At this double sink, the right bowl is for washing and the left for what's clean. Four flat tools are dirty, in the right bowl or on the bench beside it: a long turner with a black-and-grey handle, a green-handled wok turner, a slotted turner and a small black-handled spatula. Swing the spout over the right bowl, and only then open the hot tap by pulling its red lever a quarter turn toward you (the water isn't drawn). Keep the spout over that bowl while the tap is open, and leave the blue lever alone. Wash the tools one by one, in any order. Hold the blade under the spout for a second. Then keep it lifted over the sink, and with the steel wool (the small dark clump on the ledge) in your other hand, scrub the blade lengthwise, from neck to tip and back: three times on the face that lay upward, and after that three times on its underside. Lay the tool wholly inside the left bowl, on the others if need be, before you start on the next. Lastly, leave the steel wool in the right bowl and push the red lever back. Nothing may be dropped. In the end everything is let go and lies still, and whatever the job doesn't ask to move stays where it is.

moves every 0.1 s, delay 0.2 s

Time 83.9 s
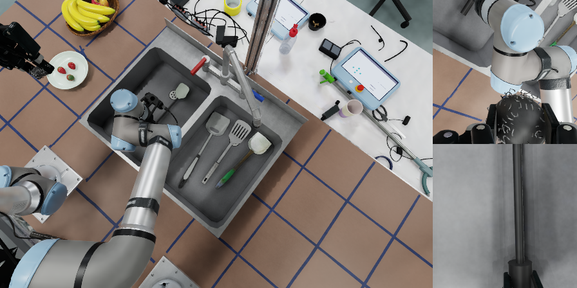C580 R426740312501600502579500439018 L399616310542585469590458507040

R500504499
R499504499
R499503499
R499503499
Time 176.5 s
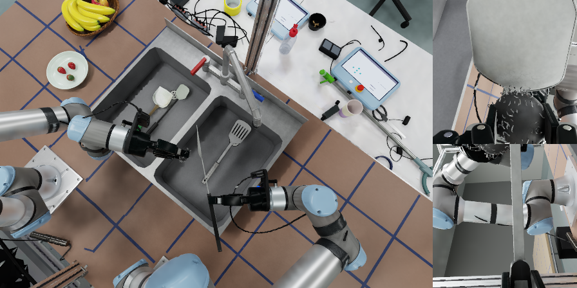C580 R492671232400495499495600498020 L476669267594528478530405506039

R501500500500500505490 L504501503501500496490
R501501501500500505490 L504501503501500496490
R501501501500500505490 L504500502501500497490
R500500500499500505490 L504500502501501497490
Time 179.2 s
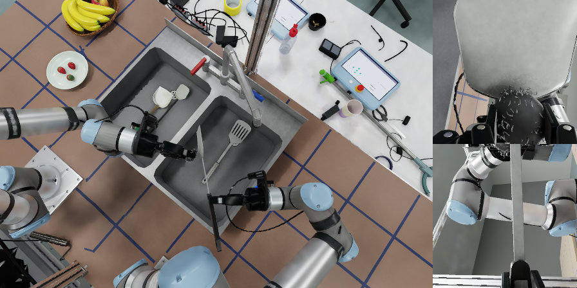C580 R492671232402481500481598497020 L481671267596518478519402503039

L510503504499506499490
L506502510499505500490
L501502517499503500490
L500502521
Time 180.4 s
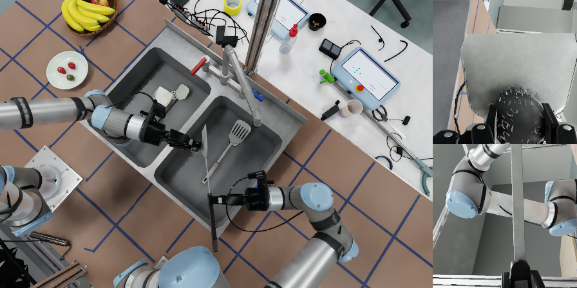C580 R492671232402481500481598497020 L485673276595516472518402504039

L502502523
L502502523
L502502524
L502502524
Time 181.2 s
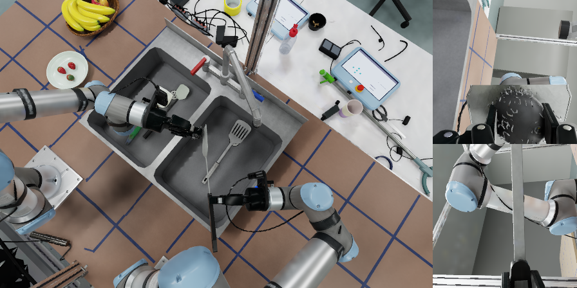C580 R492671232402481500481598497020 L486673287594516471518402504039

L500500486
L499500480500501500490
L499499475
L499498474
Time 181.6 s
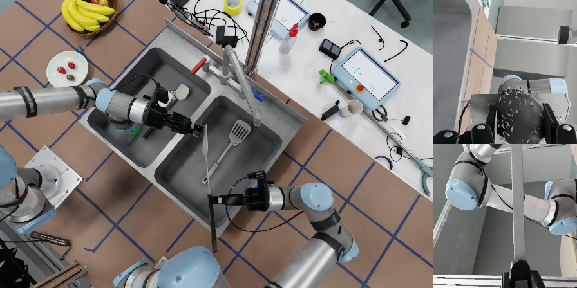C580 R492671232402481500481598497020 L486673288594516471518402504039

L499498473
L499498479
L499498479500501500490
L499498478
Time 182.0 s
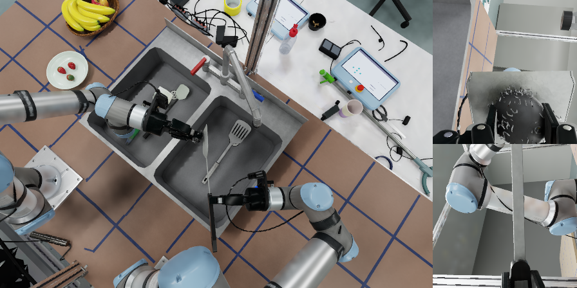C580 R492671232402481500481598497020 L486673281594516470518402503039

L499498476
L499498474
L499498474
L499498473
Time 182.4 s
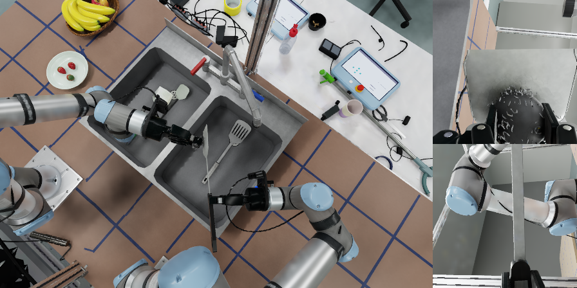C580 R492671232402481500481598497020 L486673277594516470518402503039

L499499477500501500490
L501499477
L503499477
L504499477
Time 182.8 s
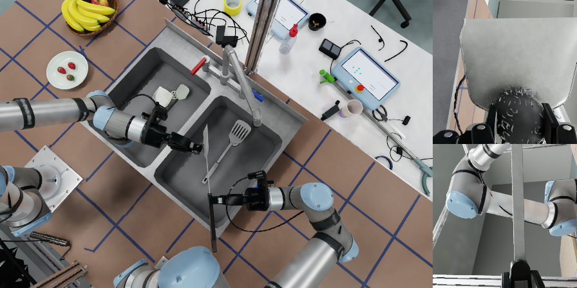C580 R492671232402481500481598497020 L485673272594516470518402503039

L503499487
L501500499500501500490
L499500508
L499500515
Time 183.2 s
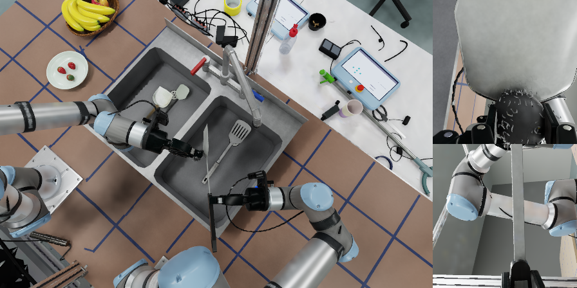C580 R492671232402481500481598497020 L486673267594516469518402503039

L500501521
L501502523499501501490
L502502524
L502502525
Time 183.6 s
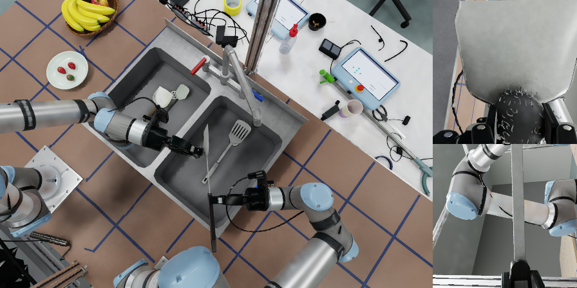C580 R492671233402481500481598497020 L486673270593516468518402503039

L503502525
L502502522
L503502521
L503502521
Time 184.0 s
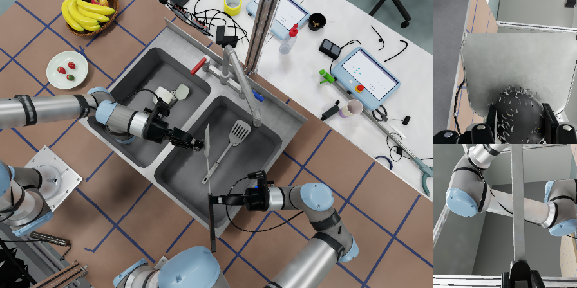C580 R492671233402481500481598497020 L487673276593516468519402504039

L503502522
L503502524500501500490
L503502524
L503502525
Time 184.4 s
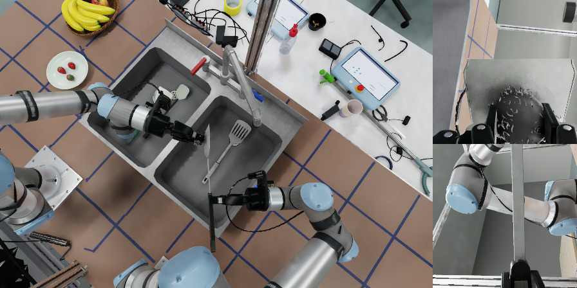C580 R492671233402481500481598497020 L487673281593516468519402504039

L503503525
L502502520
L501502508
L500501496
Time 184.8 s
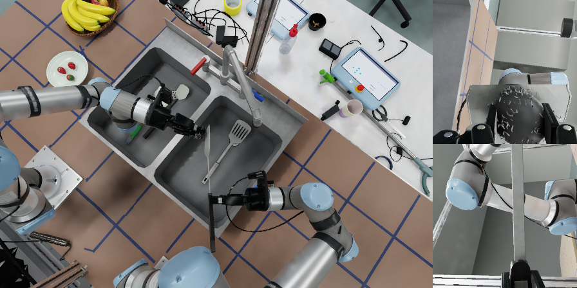C580 R492671232402481500481598497020 L488673288593516467519402504039

L499500486
L499500480500501500490
L498499475
L498498474
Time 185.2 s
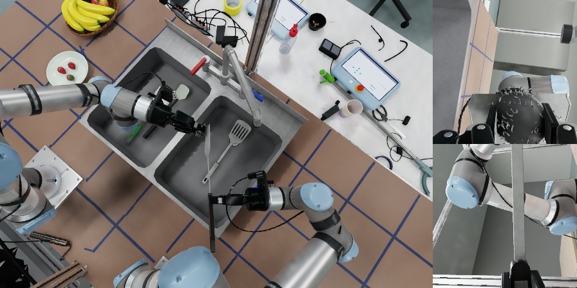C580 R492671232402481500481598497020 L488674287593516467519402504039

L498498473
L498498479
L498498478
L498498478500501500490
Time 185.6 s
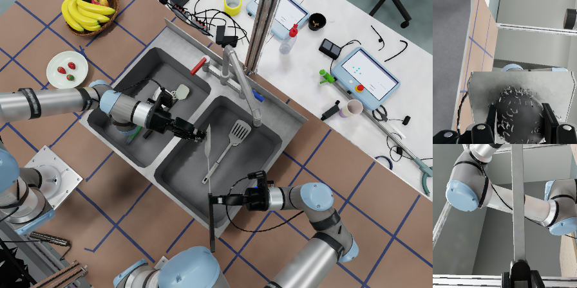C580 R492671232402481500481598497020 L488674282593516466519402504039

L498498476
L498498475
L498498474
L498498473
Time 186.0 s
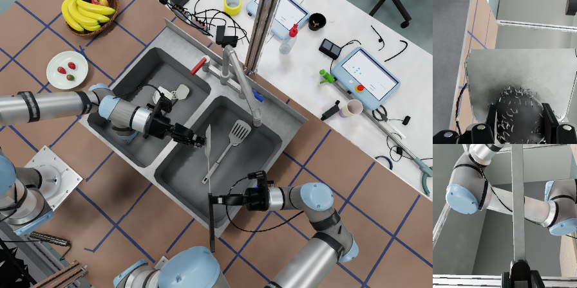C580 R492671232402481500481598497021 L487673278593516466519402504039

L499498477
L500498477
L502499477500501500490
L503499476
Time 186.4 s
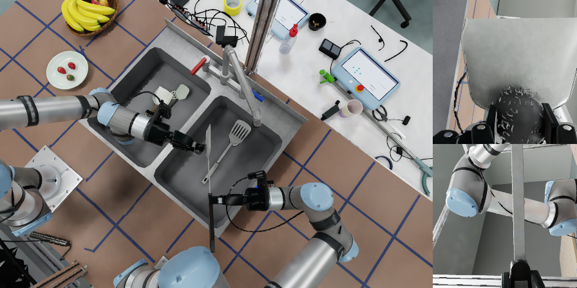C580 R492671232402481500481598497021 L487673272592516466519402504039

L502499487
L501499498
L500499508500501500490
L500500515
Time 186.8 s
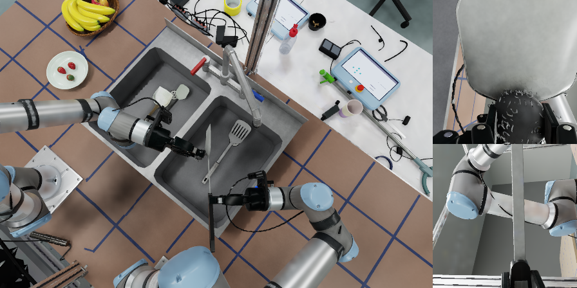C580 R492671232402481500481598497021 L488673268592516465519402504039

L501500521
L502502523
L503502524500501500490
L504503525
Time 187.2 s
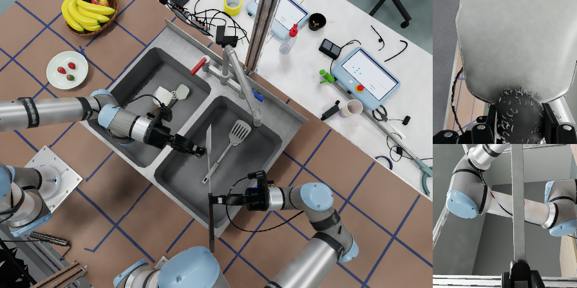C580 R492671233402481500481598497021 L488673271592516464519402503039

L504503525
L503502522
L503502521
L503502521
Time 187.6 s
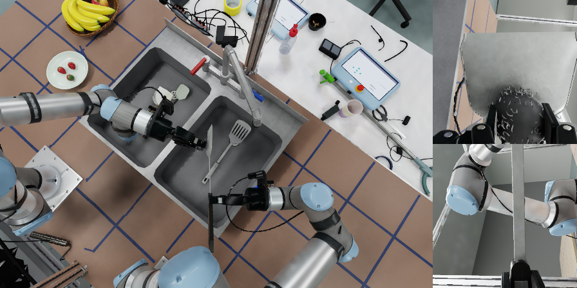C580 R492671233402481500481598497021 L489673277592516464518402503039

L504502522
L504502523500501500490
L504503524
L504503524
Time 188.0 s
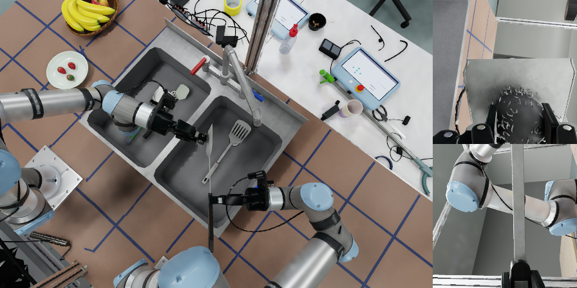C580 R492671232402481500481598497021 L489673281592516464518402503039

L504503525
L504502520
L502501508
L500500496
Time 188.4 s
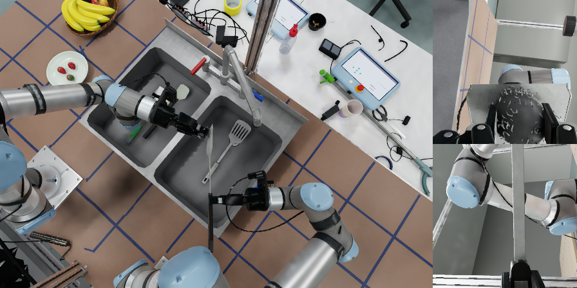C580 R492671232402481500481598497021 L490674287592516463518402503039

L499500486499501500490
L498500480
L497499475
L497498474
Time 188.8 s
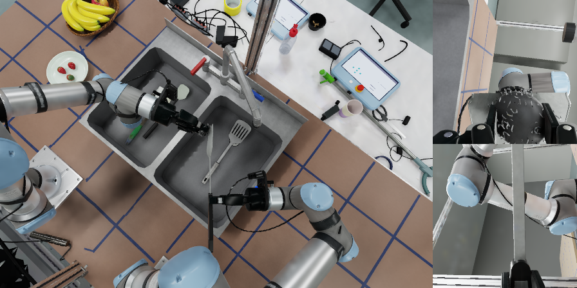C580 R492671232402481500481598497021 L490674287591516463518402504039

L497498473
L497498479
L497498479
L497498478500501500490
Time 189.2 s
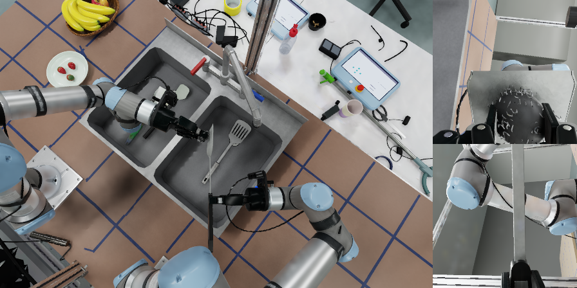C580 R492671232402481500481598497021 L490674283591516462518402504039

L497497476
L497497475
L497497474
L497498473
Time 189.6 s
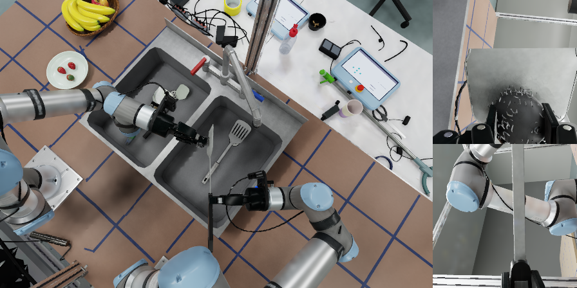C580 R492671232402481500481598497021 L489674278591516462518402504039

L498498477
L499498477
L501499477
L502499476500501500490
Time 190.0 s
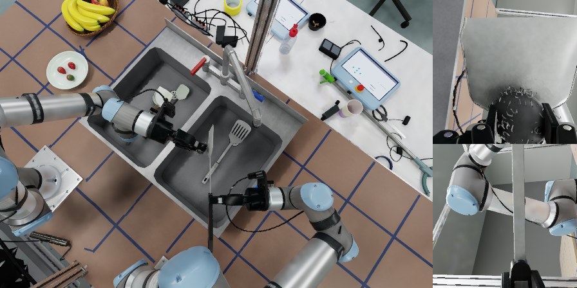C580 R492671232402481500481598497021 L489673272591516461518402504039

L487489489500501504490
L472479501500500508490
L454467515500500512490
L441459526501499515490
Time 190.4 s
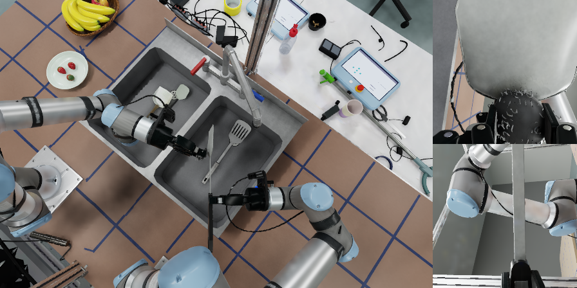C580 R492671232402481500481598497021 L488673268591516461519402504039

L432454531501499517490
L427452533501499518490
L443464524500499514490
L441463524500499514490
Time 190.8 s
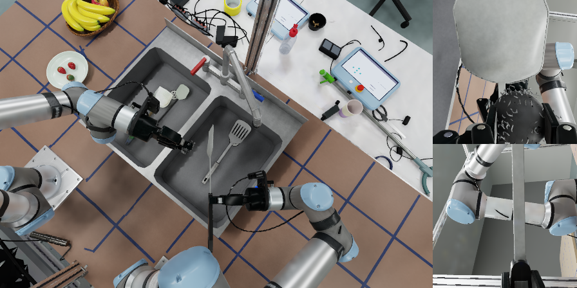C580 R492671232402481500481598497021 L476663274588527462531405503039

L440462525500499515490
L434458529500498516490
L429453532500498518490
L444463524500499514490
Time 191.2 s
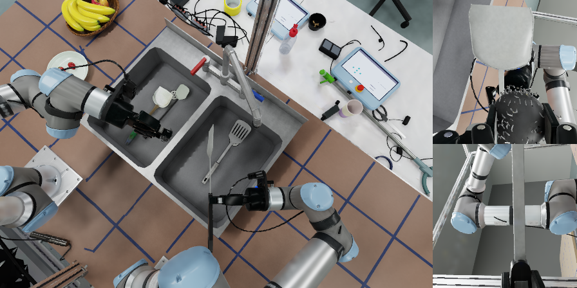C580 R492671232402481500481598497021 L460653282584540463544410504039

L442462524500499514490
L440460525500499514490
L434456528501499516490
L428452531501499517490
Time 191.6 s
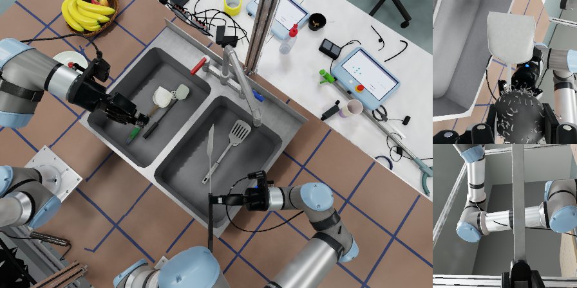C580 R492671232402481500481598497021 L446643289579550464555417504039

L443462523501499514490
L441461524500499514490
L440460525500499515490
L435456529500499516490
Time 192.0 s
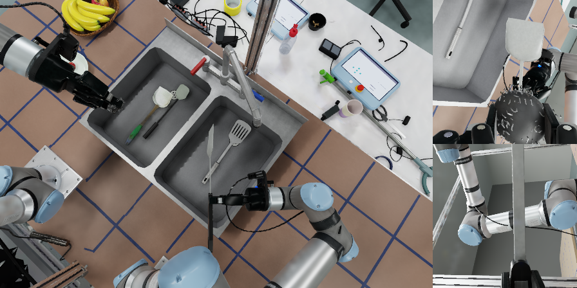C580 R492671232402481500481598497021 L431633297572560466565424504039

L429452532500499518490
L444463524500499514490
L443462525500499514490
L441461526500499515490
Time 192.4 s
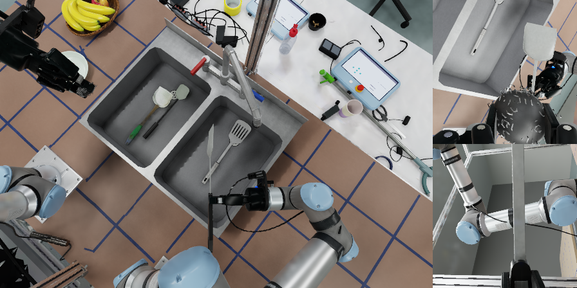C580 R492671232402481500481598497021 L418624304565568467573432505039

L435457530500499516490
L430453533501499518490
L444463525500499514490
L443462525500499514490
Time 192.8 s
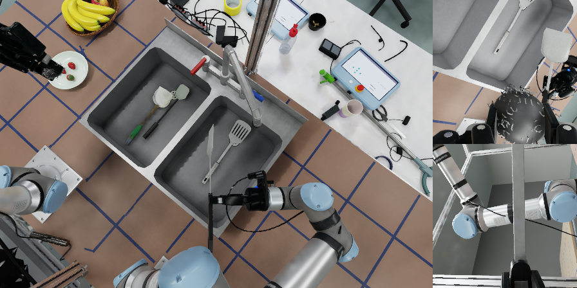C580 R492671232402481500481598497021 L404614311557576468581442506039

L441461526500499515490
L453469521500499512490
L466478515500500509490
L480488508500500505490
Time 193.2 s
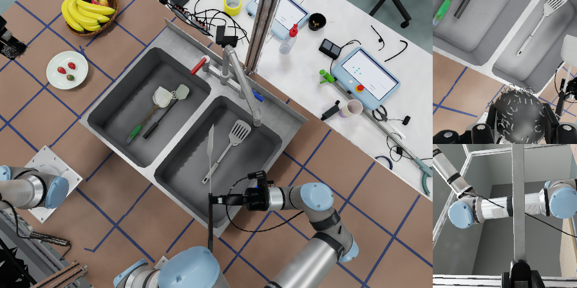C580 R492671232402481500481598497021 L390605318547582469588452506039

L490494503
L495497501
L498499500
hold
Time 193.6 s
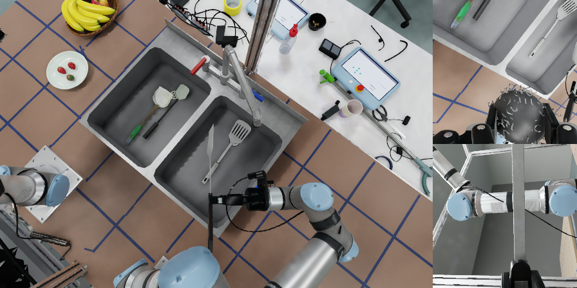C580 R492671232402481500481598497021 L383600321542585469590457507039

hold
hold
R497500500500501492490
R495500501500501484490
R492500501499502476490
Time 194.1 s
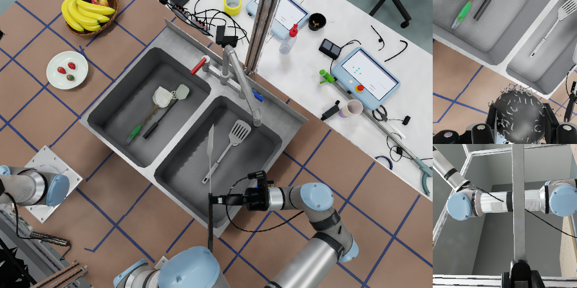C580 R492671232402482500482598497021 L383600321542585469590458507039

R491499501499502470490
R491500502498502467490
R491500502498503466490
R490500502498503466490
